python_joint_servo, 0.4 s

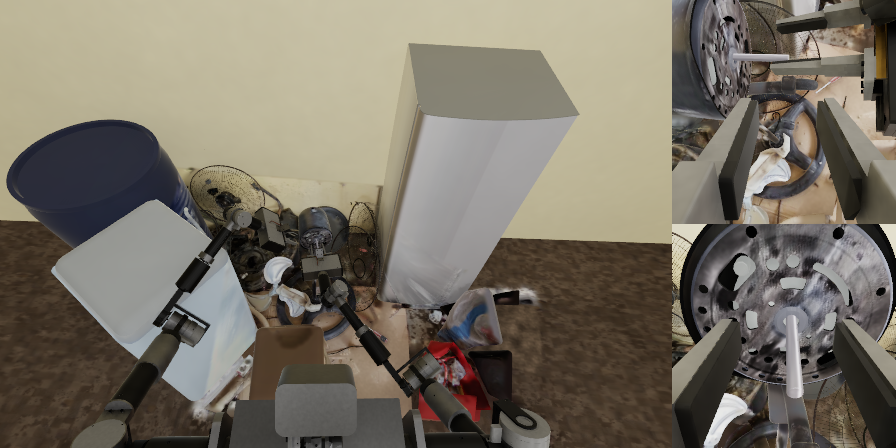R joints 138 -105 -124 -49 -35 34 52, 762 19 692, 95 15 -27, 15 -99 0, 36. L joints -144 -88 128 -63 -56 74 43, 733 110 783, 23 -60 -76, -96 -26 -8, 24. Camera -67 -16 1856, 63 -3 -77, -2 -100 2
right.servo_j([2.404, -1.826, -2.164, -0.859, -0.603, 0.594, 0.916])
right.gripper.move(0.036)
left.servo_j([-2.518, -1.531, 2.226, -1.103, -0.974, 1.295, 0.747])
left.gripper.move(0.024)

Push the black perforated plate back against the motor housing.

right.servo_j([2.346, -1.760, -2.232, -1.081, -0.502, 0.732, 0.851])
right.gripper.move(0.035)
